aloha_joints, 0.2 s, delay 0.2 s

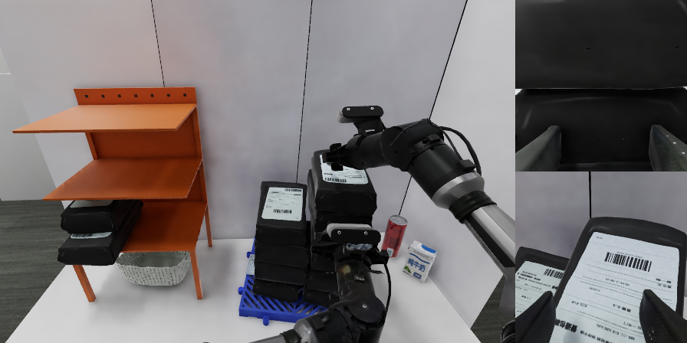R joints 15 88 -106 -9 50 7, 446 -225 443, 87 11 -48, 13 -99 1, 55. L joints -69 145 -141 -89 -60 92, 366 -223 305, 98 -21 -2, -21 -98 -3, 58. Camera -90 -22 683, 89 -2 -45, -3 -100 -1
[-1.212, 2.537, -2.466, -1.557, -1.055, 1.614, 0.58, 0.254, 1.540, -1.845, -0.157, 0.880, 0.130, 0.55]

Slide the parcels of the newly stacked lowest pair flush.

[-1.227, 2.488, -2.371, -1.525, -1.069, 1.563, 0.58, 0.234, 1.523, -1.850, -0.140, 0.898, 0.112, 0.55]
